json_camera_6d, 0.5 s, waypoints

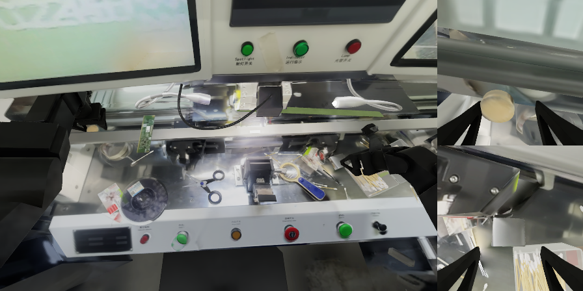R 444 47 641, -14 6 99, 95 -27 15, 72. L -438 -63 691, -7 50 87, 98 -13 16, 62. Base. Camera 642, 0 -50 -87
{"right": {"position": [0.444, 0.047, 0.641], "rotation": [-0.280, -0.960, 0.017, 0.950, -0.275, 0.150], "gripper": 0.072}, "left": {"position": [-0.438, -0.063, 0.691], "rotation": [-0.190, -0.858, 0.476, 0.979, -0.131, 0.156], "gripper": 0.062}, "base": [0.000, 0.000, 0.000]}

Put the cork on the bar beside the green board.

{"right": {"position": [0.444, 0.046, 0.640], "rotation": [-0.279, -0.960, 0.016, 0.950, -0.274, 0.150], "gripper": 0.073}, "left": {"position": [-0.438, -0.063, 0.691], "rotation": [-0.191, -0.858, 0.476, 0.979, -0.131, 0.156], "gripper": 0.029}, "base": [0.000, 0.000, 0.000]}
